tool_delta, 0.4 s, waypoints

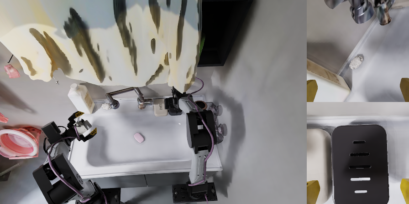R 129 931 581, -2 89 46, 100 -1 6, 89. L -343 834 416, 51 34 79, 59 53 -60, 94. Camera 985, -1 84 54, 100 1 0

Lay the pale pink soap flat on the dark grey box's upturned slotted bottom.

R444405460512502479490 L500500500500500500501
